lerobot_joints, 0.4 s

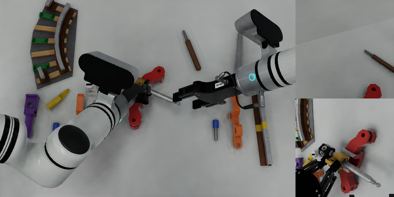R joints 69 77 -11 61 10 39 -28, 360 -75 117, 3 64 -76, -3 -76 -64, 53. L joints -64 -96 -2 -92 1 52 68, 411 31 97, 63 -31 -71, -44 -90 1, 23. Camera 110 14 790, 35 0 -93, 0 -100 0
{"right_j1.pos": 69.2, "right_j2.pos": 77.1, "right_j3.pos": -10.7, "right_j4.pos": 60.9, "right_j5.pos": 10.0, "right_j6.pos": 38.7, "right_j7.pos": -28.2, "right_grip.pos": 84, "left_j1.pos": -64.3, "left_j2.pos": -96.1, "left_j3.pos": -2.2, "left_j4.pos": -91.6, "left_j5.pos": 1.4, "left_j6.pos": 52.2, "left_j7.pos": 68.2, "left_grip.pos": 36}

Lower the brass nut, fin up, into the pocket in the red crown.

{"right_j1.pos": 69.2, "right_j2.pos": 77.1, "right_j3.pos": -10.7, "right_j4.pos": 60.9, "right_j5.pos": 10.0, "right_j6.pos": 38.7, "right_j7.pos": -28.2, "right_grip.pos": 86, "left_j1.pos": -63.1, "left_j2.pos": -97.8, "left_j3.pos": -1.6, "left_j4.pos": -88.7, "left_j5.pos": 2.9, "left_j6.pos": 51.1, "left_j7.pos": 67.7, "left_grip.pos": 0}
